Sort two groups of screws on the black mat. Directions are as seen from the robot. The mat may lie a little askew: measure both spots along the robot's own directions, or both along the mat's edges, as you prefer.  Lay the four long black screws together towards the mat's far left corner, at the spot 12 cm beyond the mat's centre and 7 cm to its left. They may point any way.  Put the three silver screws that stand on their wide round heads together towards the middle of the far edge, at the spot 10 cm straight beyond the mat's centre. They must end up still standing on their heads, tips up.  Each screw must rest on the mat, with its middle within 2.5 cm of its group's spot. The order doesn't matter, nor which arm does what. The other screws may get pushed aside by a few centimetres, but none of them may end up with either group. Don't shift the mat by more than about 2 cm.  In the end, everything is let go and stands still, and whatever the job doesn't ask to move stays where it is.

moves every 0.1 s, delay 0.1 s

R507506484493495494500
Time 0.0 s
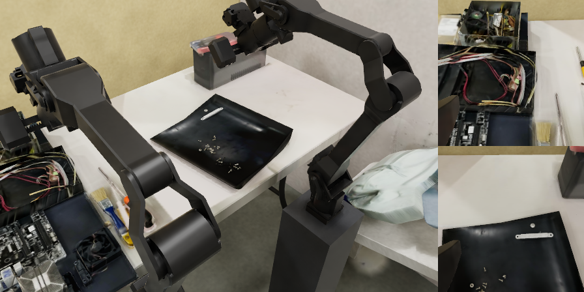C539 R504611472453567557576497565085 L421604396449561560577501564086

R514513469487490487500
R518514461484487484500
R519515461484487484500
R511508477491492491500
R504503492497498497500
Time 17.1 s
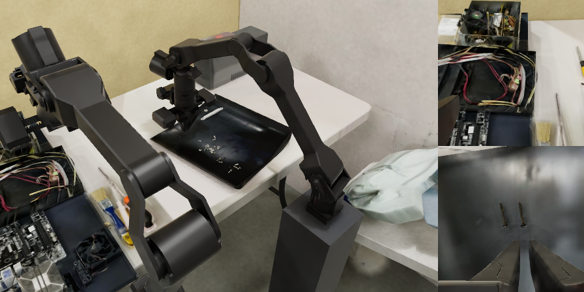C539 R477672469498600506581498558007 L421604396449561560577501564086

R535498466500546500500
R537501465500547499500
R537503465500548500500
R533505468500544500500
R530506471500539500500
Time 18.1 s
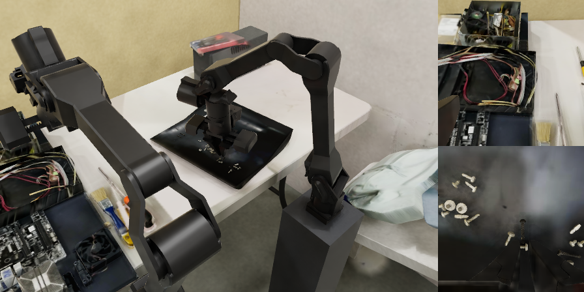C539 R501673448508599506588496452007 L421604396449561560577501564086

hold
hold
R504505504
R506509509500499500500
R505511508
R503510504500498499500
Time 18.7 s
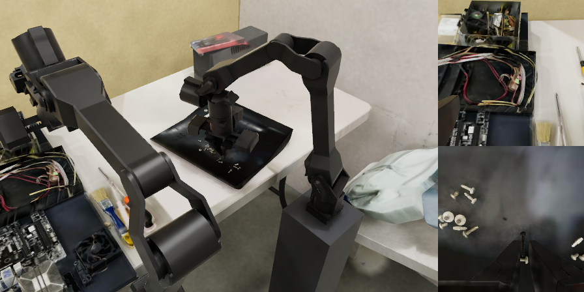C539 R503676450508600506588496453007 L421604396449561560577501564086

R502508501
R501506500
R501503500500500500493
R500501500500500500493
hold
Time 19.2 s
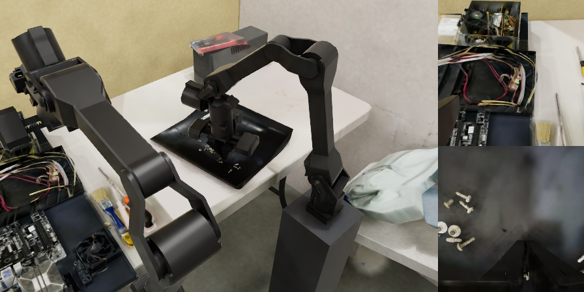C539 R503678450508599506589496454002 L421604396449561560577501564086

hold
R500496500
R500491500
R500487500
R500486500
R500492500
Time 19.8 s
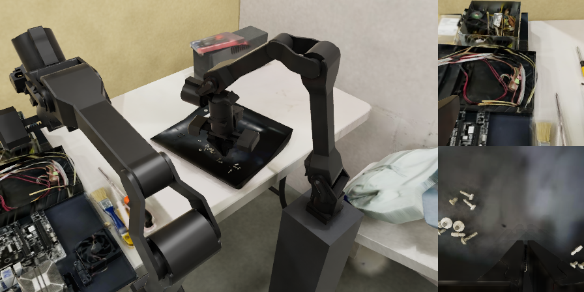C539 R503674450509599506589495454002 L421604396449561560577501564086

R499497500
hold
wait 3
R493497505500493500499
R487495510500486500499
R476495518500475500499
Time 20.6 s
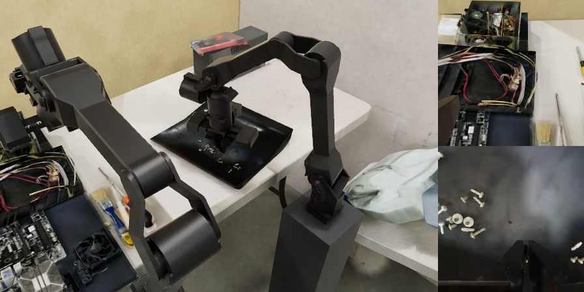C539 R500672452508599507592496462002 L421604396449561560577501564086

R468495524500467500499
R460497529500459500499
R455498532500455500499
R453500533500453500499
R454501533500453500499
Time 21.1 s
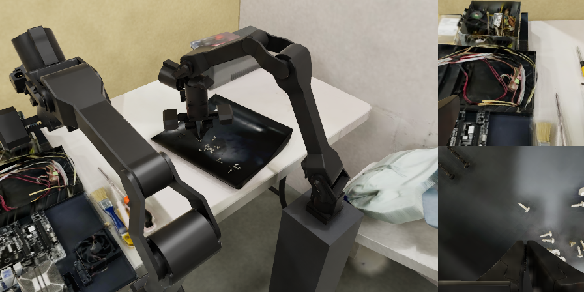C539 R480672465501600508595496530002 L421604396449561560577501564086

R458503530499457500499
R462504527500462500499
R472505520500472500499
R479506515500479500499
R491508508500490499499
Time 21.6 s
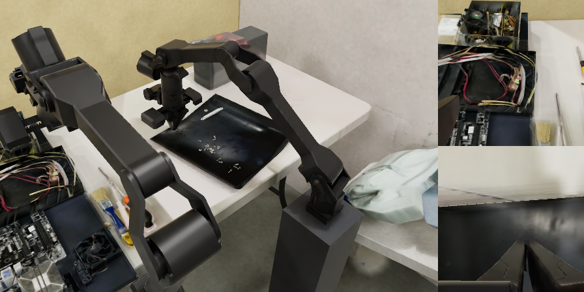C539 R464675476497600505563498578002 L421604396449561560577501564086

R497510502500497500499
R501508500
R501506499
R500502500500500500514
R500501500500500500508
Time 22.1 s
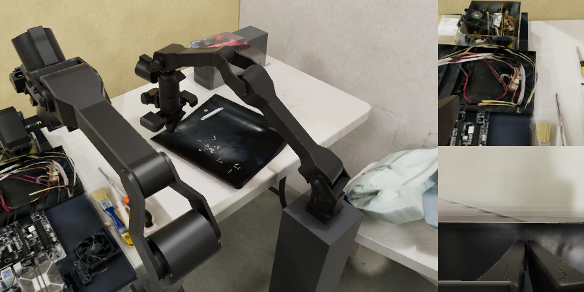C539 R463678477496600505560498580002 L421604396449561560577501564086

R500500500500500500506
R500500500500500500495
R500500500500500500505
hold
hold
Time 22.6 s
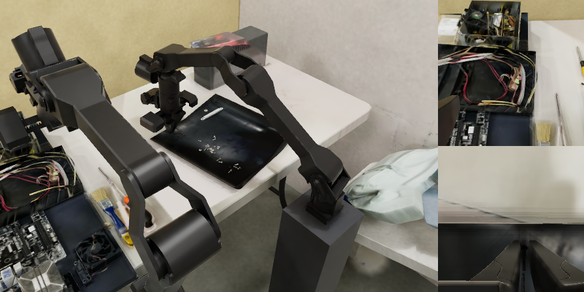C539 R463678477496600505560498580006 L421604396449561560577501564086

R500496499
R500491499
R505488496
R510486491500501500500
R519491483500503499500
R524494479500504500500
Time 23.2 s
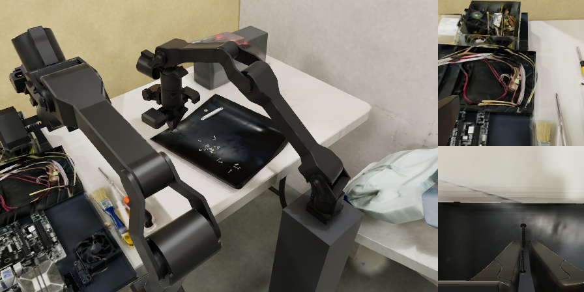C539 R467673473497600504561499579006 L421604396449561560577501564086

R531497473499505500500
R535497469500506500500
R539499465500507500500
R541499464500507500500
R542501463500507500500
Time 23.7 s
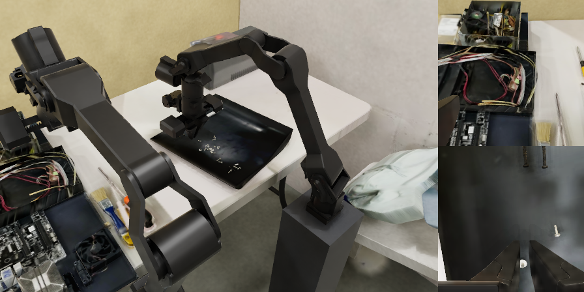C539 R485671458497600505569498572006 L421604396449561560577501564086

R542502463500507500500
R540504464500506500500
R538504467500506500500
R533505472500505500500
R528506475500505500500
